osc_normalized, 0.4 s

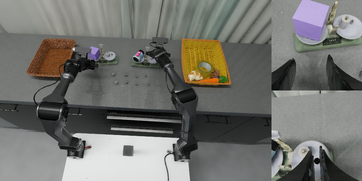R 547 -155 118, 71 -3 -71, -6 -100 -1, 6. L 461 258 112, 71 -4 -70, -8 -100 -3, 46. Camera -174 -18 882, 51 -1 -86, 2 -100 2

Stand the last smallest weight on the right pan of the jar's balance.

[0.002, 0.001, 0.004, -0.003, -0.001, 0.003, 0.93, -0.003, -0.001, -0.004, -0.001, 0.004, -0.004, 0.05]
